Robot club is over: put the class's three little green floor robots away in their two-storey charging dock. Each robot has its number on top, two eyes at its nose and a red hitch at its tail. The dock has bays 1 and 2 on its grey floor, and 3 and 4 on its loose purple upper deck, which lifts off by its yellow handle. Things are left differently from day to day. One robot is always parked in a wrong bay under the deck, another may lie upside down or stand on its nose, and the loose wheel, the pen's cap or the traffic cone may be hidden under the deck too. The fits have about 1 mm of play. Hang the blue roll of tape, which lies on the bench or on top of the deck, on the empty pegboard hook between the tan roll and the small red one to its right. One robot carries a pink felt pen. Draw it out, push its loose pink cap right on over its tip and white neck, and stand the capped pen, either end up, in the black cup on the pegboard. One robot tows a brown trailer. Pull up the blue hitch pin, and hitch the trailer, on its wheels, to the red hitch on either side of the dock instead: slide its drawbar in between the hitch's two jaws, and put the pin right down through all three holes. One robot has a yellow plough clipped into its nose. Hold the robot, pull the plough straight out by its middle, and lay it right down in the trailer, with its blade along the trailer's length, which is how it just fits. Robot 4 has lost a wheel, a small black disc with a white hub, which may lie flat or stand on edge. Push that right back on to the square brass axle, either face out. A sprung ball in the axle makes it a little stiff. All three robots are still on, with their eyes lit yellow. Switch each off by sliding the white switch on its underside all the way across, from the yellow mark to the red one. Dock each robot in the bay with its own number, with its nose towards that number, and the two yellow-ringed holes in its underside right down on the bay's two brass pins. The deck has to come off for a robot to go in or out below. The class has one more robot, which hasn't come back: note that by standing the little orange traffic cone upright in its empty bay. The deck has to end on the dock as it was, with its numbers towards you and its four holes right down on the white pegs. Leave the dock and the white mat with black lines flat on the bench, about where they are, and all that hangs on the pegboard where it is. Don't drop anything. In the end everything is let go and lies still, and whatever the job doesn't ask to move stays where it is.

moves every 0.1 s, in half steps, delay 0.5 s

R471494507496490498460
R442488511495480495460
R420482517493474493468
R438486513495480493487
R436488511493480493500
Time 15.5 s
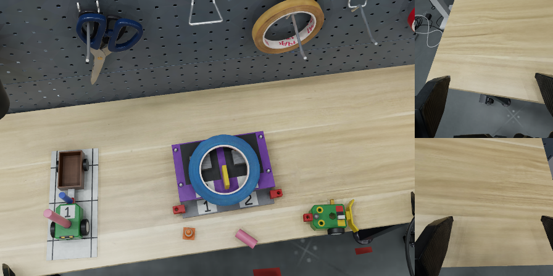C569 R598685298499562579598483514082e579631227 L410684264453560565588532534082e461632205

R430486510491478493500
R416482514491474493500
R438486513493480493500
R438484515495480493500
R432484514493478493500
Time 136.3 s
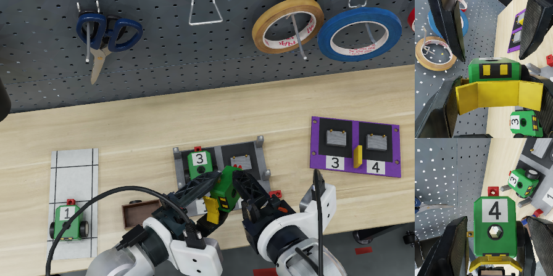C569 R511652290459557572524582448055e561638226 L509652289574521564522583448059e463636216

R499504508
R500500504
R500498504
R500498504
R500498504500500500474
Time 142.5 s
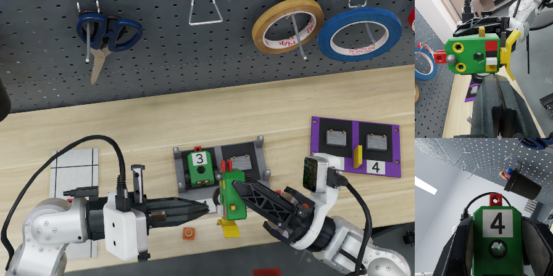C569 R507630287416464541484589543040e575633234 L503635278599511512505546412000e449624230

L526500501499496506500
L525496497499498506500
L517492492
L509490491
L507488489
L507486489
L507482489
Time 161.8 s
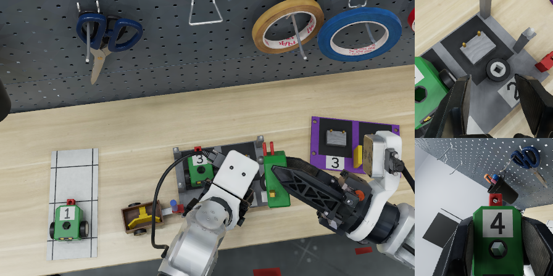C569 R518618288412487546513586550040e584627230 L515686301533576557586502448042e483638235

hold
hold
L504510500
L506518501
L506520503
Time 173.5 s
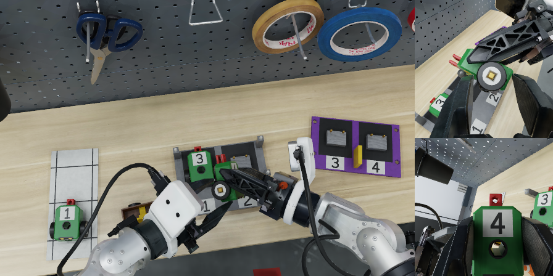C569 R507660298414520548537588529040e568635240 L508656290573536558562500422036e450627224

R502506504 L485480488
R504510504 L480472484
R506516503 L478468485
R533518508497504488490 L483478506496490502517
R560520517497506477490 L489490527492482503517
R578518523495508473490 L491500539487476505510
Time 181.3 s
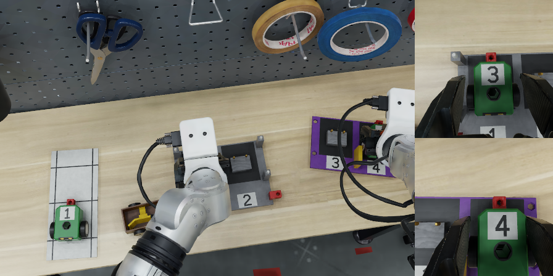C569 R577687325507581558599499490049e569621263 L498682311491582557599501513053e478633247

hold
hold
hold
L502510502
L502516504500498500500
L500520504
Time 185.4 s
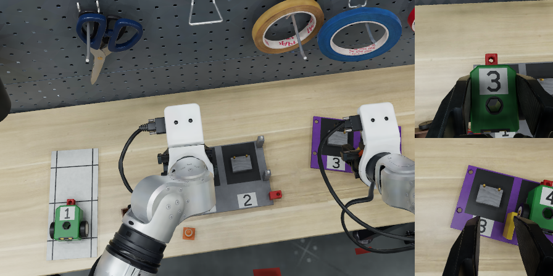C569 R559677313490581558598500517030e580624250 L491672312493581558600502510040e471631247

R434504460500470502500 L450504498500506498490
R430504458500468502500 L448510498
R434504460500472502500 L444512499498502502490
R432502462502470502500 L446518500498502502490
R428500459502470502500 L446524500498502504490
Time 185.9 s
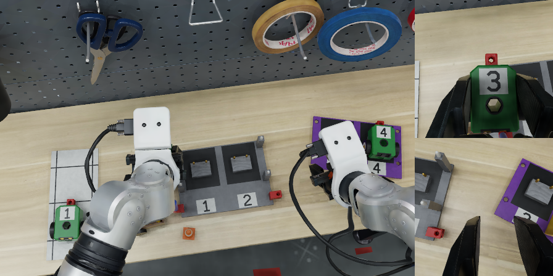C569 R544678305476580555592500539030e580626248 L481671311498580559600501502040e463630244

R434500462502470502500 L450522500498502504490
R430502460502470502500 L458526501
R430502458502468502500 L464530500
R432502460500470502500 L468528502
R434502460500470502500 L473528503
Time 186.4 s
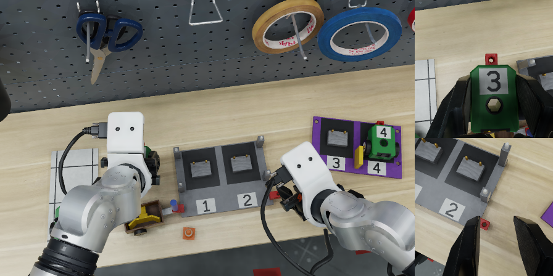C569 R530678298464579549581500559030e577627248 L473675310502582558600500498040e457627242

R428504457500470502500 L482532502
R436506458500472502500 L486530502
R442506461500472502500 L486524502
R446506463500474502500 L485516504
R447504468500478502500 L488512503
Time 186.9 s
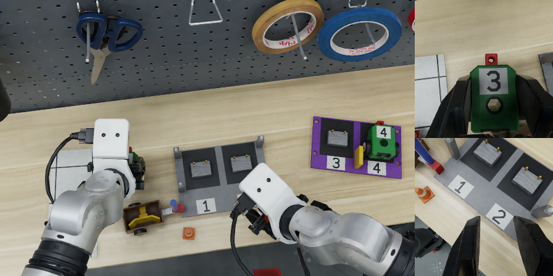C569 R516679291453578542567500574030e573629250 L468681310502582557600500496040e456627242

R455502471500482502500 L488510503
R468510480500488502500 L488506503
R477516487500492502500 L488506503
R481518494 L490502503500500502490
R482514496500496502500 L490502503
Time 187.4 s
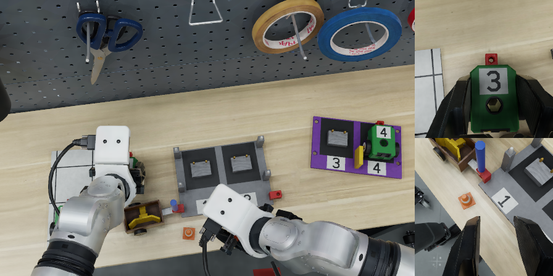C569 R502679283444577531548500588030e567630253 L467687309502582557600500497040e459628243

R484512496 L490502503
R485512494 L488502503
R485510494500498504500 L490500503
R485510494e489500505 L490502501
R488504497 L490502501
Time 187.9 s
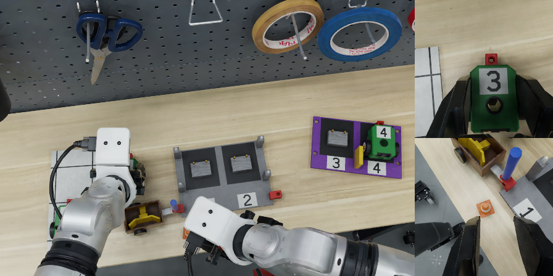C569 R497683281443577527542500591030e562631254 L467688309502582556600500496040e459628243

R491500493 L490502501
R495498493 L490502499
R495498495 L490502497
R495498495 L490502497
R495498495 L492500497
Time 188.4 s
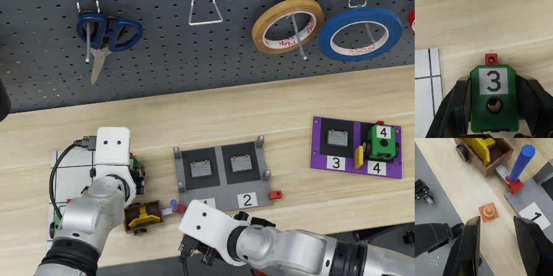C569 R496685281442577527540498592030e560631255 L467689310502582557600500496040e460628244

R496498496 L492500497
R496498498 L494500497
R496498498 L496500498
hold
hold
hold
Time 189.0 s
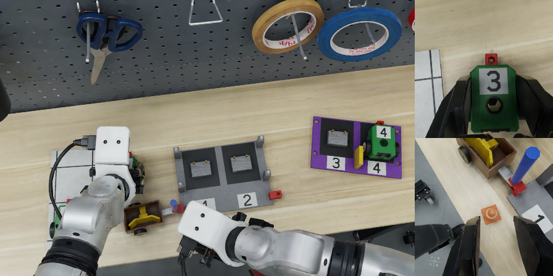C569 R495685280442577526540499592030e560631255 L467689310502582557600501496040e460628244

hold
L500500502500498500514
L500500502500500500510
L500500502500500500507
L504498502
L504498502
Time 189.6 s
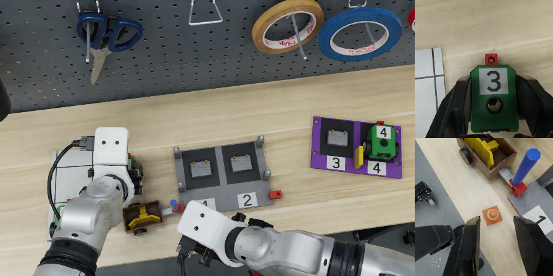C569 R495685280441576526540500591030e560631255 L466689310501582557600501497040e459628244

L504498502
L504498502
L504500502
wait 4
R498502498498514500500
R496502498498528500500
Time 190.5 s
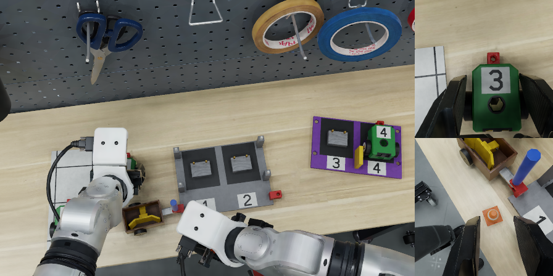C569 R495685280441576526540500591030e560631254 L466689310501582557600501497050e459628244

R494510499498528500500
R495514505502520498500
R497520508502514498500
R501514506502508498500
R501512508
R499514508
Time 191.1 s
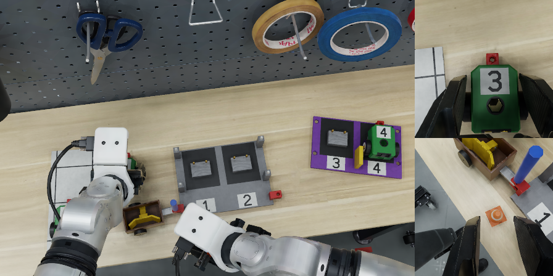C569 R494686279444576532551501586030e558632252 L466689310501582557600501497050e460628244

R497518508
R493516507
R495508505
R498504504
hold
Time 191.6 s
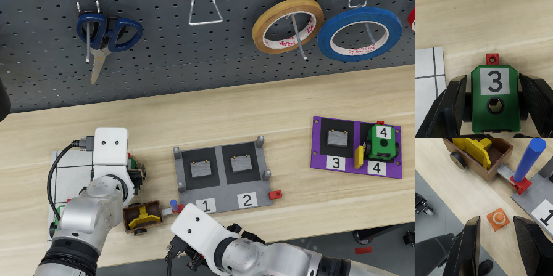C569 R493688280446577535556502583030e556634250 L466689310501582557600501497050e460628244

hold
R498500502502498500475
R498500502502498500475
R500500502502498500487
R500500502502498498494
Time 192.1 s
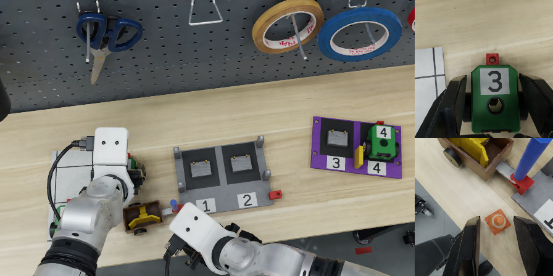C569 R493691280447577535557502582030e554634250 L466689310501582557600501497050e460628244

R500500500500500500494
R502500500500500500494
hold
hold
hold
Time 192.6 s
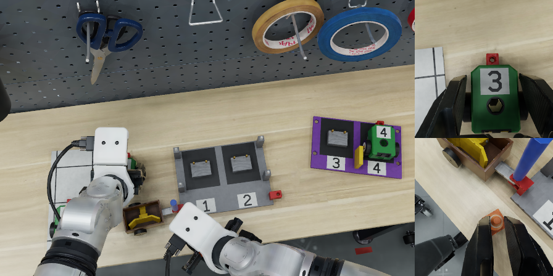C569 R492691281447577536556501583012e554634250 L466689310501582557600501497050e459628244

hold
R500482500 L500476496
R500466500 L499452492
R500454498 L501434488
R498448498 L501428488
R515460524500508500490 L485452472500496496500
R535472548500514500490 L467476458500494496500
R549482566500518500490 L453490450500492498500
R533488548500514502490 L469488474
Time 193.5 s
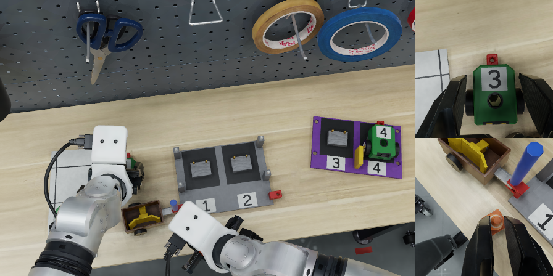C569 R493687281447577536556500583012e556633251 L465683309500582557600503496050e456627241

R529488546500514502490 L469488476504496498500
R536486555500516502490 L460492465502494498500
R548486568500520502490 L447494452502494498500
R536490551500516502490 L467490474502494496500
R533490548500514502490 L470488478504496496500
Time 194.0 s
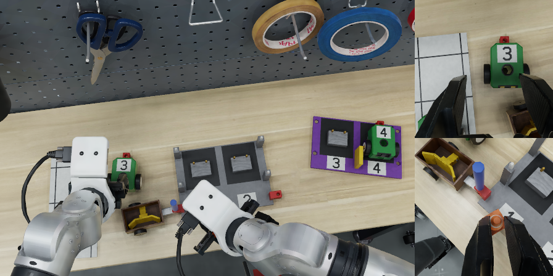C569 R500681289451577541562499578012e560632253 L459678300498583555600503499050e450625233

R534488552500514502490 L469490476502494498500
R536486555500516502490 L463492470502494498500
R534488550500514502490 L469492476504494498500
R526490539500512502490 L474492481
R520500533500510502490 L479500491
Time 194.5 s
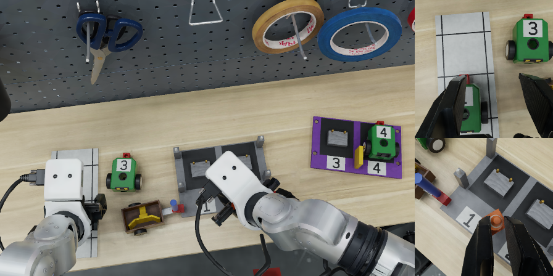C569 R506680297454577545569499572012e563630256 L452678293497583555600502501050e446622226

R515506526502508502490 L482508498
R513508524502506500490 L482516498
R510504521 L487518492
R510506519502504500490 L487518492
R510506519 L487516494
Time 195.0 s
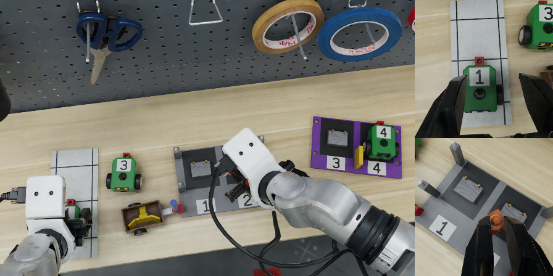C569 R512679305458577548575500566012e564628258 L447678288497583556600501504050e444620221

R508506519502506500490 L487518492
R504502517 L491512495
R503498512 L491506495
R503496510 L493502495
R501494510 L493502495
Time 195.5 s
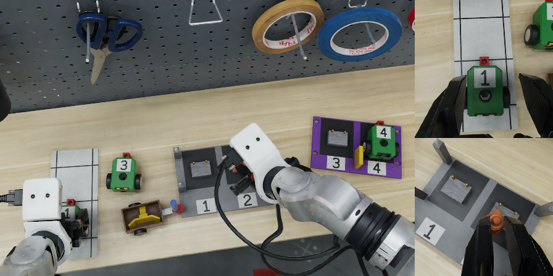C569 R515681308458577548577501564012e564628258 L446681288497582557600501504050e445621221

R503494510 L493502495
R503494508 L493502495
R501496508 L495500495
R501496506 L495500495
R502498504 L496500498
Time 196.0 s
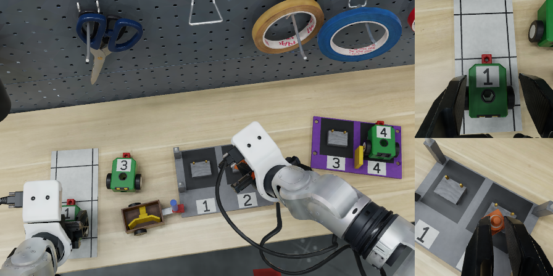C569 R515682309459577549578501563012e563628258 L445682288497582557600501504050e445621221

L496498502
hold
hold
hold
hold
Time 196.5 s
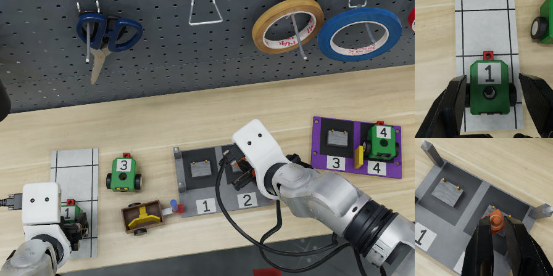C569 R516682310460577550578501562012e563627259 L445683287497583556600501505050e445621221

R500508500
R500516500
R504522500
R504522498498502498490
R502520498
R500518496
R502516498
R502514498
R500512498
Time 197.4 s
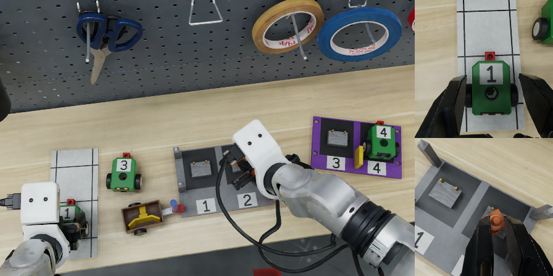C569 R516684311459576550579501562012e562628259 L444683287496582557600501505050e445621221

R500510498
R498506498
R500504498
hold
R500504498
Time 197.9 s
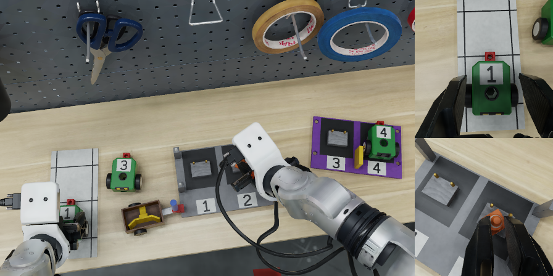C569 R516687311460577550579501561012e560628258 L444683287496582557600501505050e445621221

hold
hold
hold
hold
R500500498498498500514
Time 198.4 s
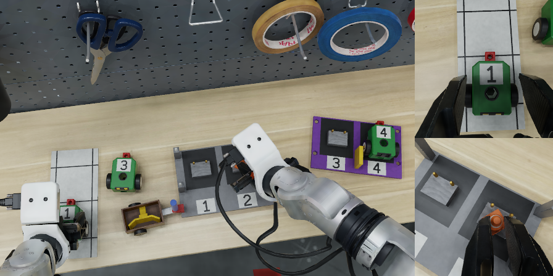C569 R516687310460577550579501561012e560628258 L444683287496582557600501505050e445621221

R500500500498500500513
R500502498498500500510
hold
hold
hold
L500508502
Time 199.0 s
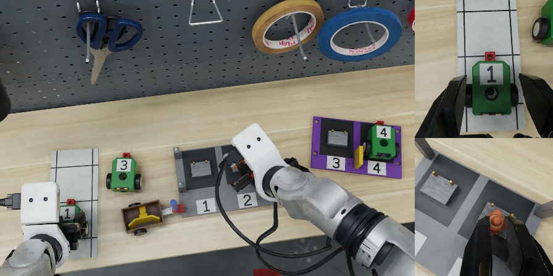C569 R516687310460577550579501562018e560628258 L444683287496582557600501505050e445621221

L500516504
L502520504
L506524501
L504522500
L504522502
L506522503
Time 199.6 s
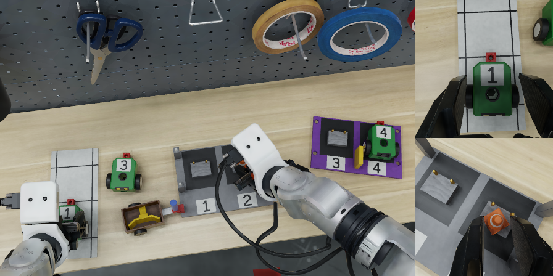C569 R516688310460577549579501562024e560628259 L443683288496582557600502505050e446622221

L506518501
L506512499
L506508497
L508506497
L508504497
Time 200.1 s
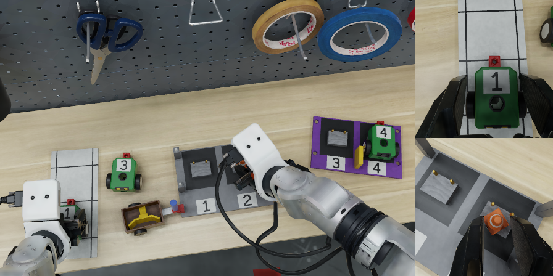C569 R516687310460577549579501562024e560628259 L443686289496582557600502505050e447623223

L508506497498502498480
L506504497498502498480
L504502498498502500488
L504502498498502500491
L502502498498502500491
